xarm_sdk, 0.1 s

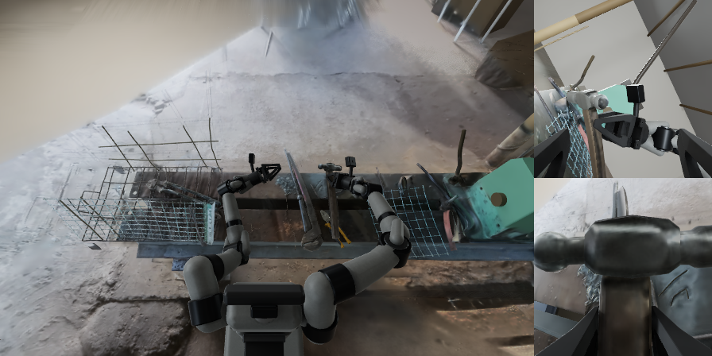R 568 -299 175, 65 49 -58, 21 -85 -49, 34. L 591 -60 217, 32 -90 29, -44 13 89, 74. Camera -123 4 1231, 54 -1 -84, 0 -100 1
right.set_servo_cartesian([568.4, -298.6, 174.9, -139.7, -40.9, -15.0])
right.set_gripper_position(318)
left.set_servo_cartesian([591.0, -60.0, 217.4, 72.0, -21.0, 26.4])
left.set_gripper_position(694)

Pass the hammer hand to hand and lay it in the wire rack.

right.set_servo_cartesian([585.1, -274.9, 189.2, -125.8, -41.0, -24.7])
right.set_gripper_position(0)
left.set_servo_cartesian([591.3, -59.2, 219.8, 71.4, -21.4, 26.8])
left.set_gripper_position(705)
